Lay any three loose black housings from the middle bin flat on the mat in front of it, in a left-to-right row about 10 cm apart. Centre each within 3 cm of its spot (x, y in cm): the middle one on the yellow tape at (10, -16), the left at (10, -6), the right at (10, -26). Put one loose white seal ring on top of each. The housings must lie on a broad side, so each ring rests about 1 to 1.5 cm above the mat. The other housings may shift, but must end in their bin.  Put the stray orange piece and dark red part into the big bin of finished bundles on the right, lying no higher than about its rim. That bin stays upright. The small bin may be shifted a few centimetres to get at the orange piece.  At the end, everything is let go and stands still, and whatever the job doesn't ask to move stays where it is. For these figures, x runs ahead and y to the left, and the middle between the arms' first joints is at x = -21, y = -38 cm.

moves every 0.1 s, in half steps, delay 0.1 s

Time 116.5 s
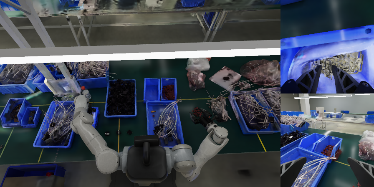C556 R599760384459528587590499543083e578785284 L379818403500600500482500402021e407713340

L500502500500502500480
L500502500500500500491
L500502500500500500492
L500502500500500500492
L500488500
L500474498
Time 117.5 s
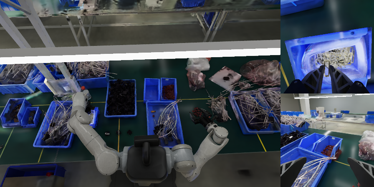C556 R599760384459528587590499543083e578785284 L380806404501600500481500402009e406705337

L497502493
L494498497
L494498499
L494498499
hold
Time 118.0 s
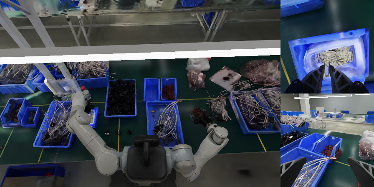C556 R599760384459528587590499543083e578785284 L380805403501600500481500402009e405704337

hold
hold
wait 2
L528496489
L555494477
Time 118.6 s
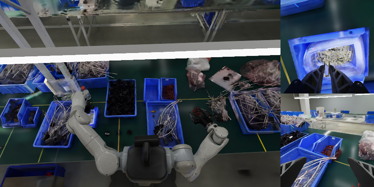C556 R599760384459528587590499543083e578785284 L380805403500600500481500402009e405703336

L576494471
L553498477
L552498479
L559498474500498500492
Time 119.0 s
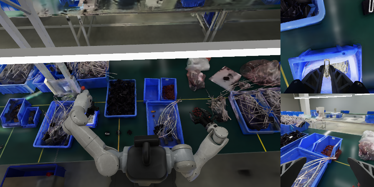C556 R599760384459528587590499543083e578785284 L390803398500600500481500402009e404695332

L574496470
L552498479
L552502479
L561504474e494490487
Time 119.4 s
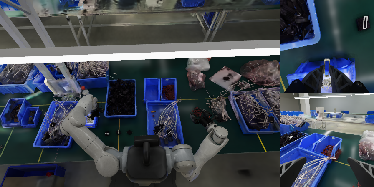C556 R599760384459528587590499543083e578785284 L401803394500600500483500402009e404691329

L575504468498500500492e494490487
L552502479
L552506481
L561510478
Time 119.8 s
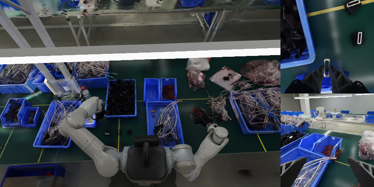C556 R599760384459528587590499543083e578785284 L412803389500600500483500401009e404689328

L576512471
L552508481
L550510480500500498492
L561514478
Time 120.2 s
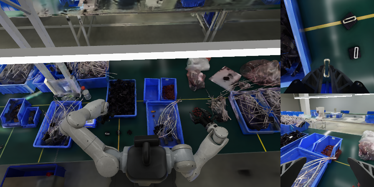C556 R599760384459528587590499543083e578785284 L423805385500600500484500401009e405688328

L575518468
L551514476
L549514476e502512511
L559516474500498500492e503516515
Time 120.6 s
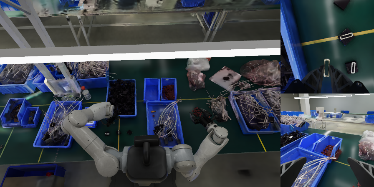C556 R599760384459528587590499543083e578785284 L434808380500600500484500401009e407688330

L573520468
L549514476
L549514476
L559516474
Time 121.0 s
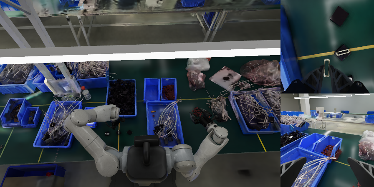C556 R599760384459528587590499543083e578785284 L445811376500600501486501401009e408690333

L573520466
L549514476
L549514476
L559516476500498500492
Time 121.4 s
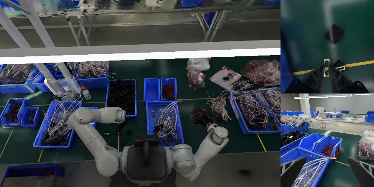C556 R599760384459528587590499543083e578785284 L456814372500600501486501401009e411693338

L564516469e517530527
L547512476e513524521
L534522482
L524528488
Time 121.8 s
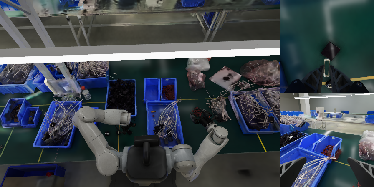C556 R599760384459528587590499543083e578785284 L465817367500600501487501401009e414697342

L518528491
L513522494
L511518494e524500514
L511514496e528494515
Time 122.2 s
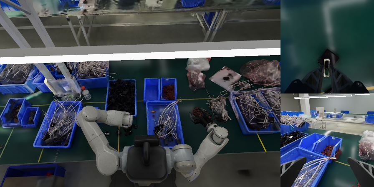C556 R599760384459528587590499543083e578785284 L469822366501600500487500401010e417701345

L506510499
L506510499
L507512495
L507510497
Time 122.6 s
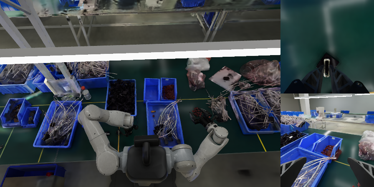C556 R599760384459528587590499543083e578785284 L470824365500600500487500401009e420701347

L509510497e523494510
L507506497e525490510
hold
hold
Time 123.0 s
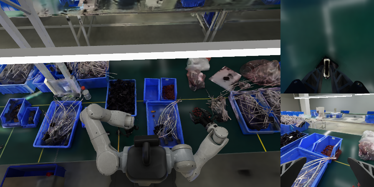C556 R599760384459528587590499543083e578785284 L471825365500600500487500401009e423700348

hold
hold
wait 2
L500500500500500500540
L500500500500500500540
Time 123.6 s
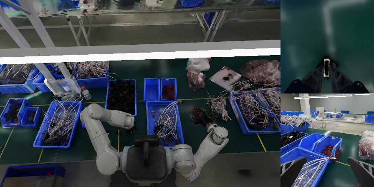C556 R599760384459528587590499543083e578785284 L471825365500600500486500401014e423700348

L500500500500500500531
L500500500500500500511
hold
hold
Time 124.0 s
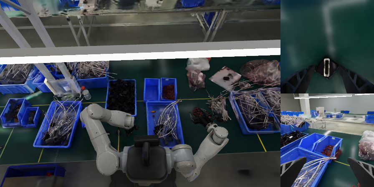C556 R599760384459528587590499543083e578785284 L471825365500600500486500401048e423700348

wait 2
L500476500
L500454500
L501428508
L500412512
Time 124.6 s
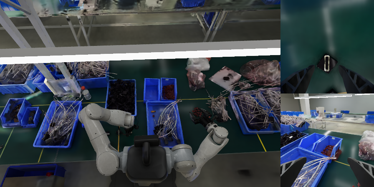C556 R599760384459528587590499543083e578785284 L471819365500600500486500401049e422695346

L501404518
L501406516
L500446510
L501482506
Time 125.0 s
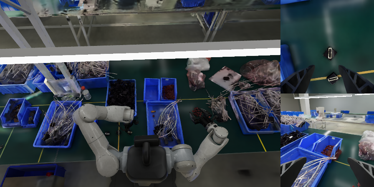C556 R599760384459528587590499543083e578785284 L471802368500600500486500401049e420684339

hold
hold
hold
hold
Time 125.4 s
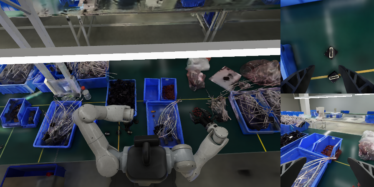C556 R599760384459528587590499543083e578785284 L471800368500600501486501401049e420683338

hold
hold
hold
hold
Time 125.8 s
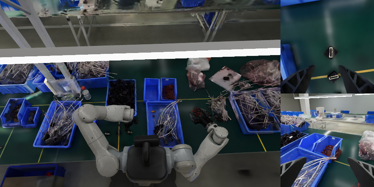C556 R599760384459528587590499543083e578785284 L471800368500600500486500401049e420683338

hold
hold
hold
hold
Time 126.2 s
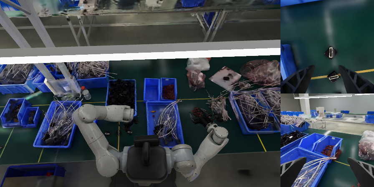C556 R599760384459528587590499543083e578785284 L471800368500600500486500401049e420683338

done
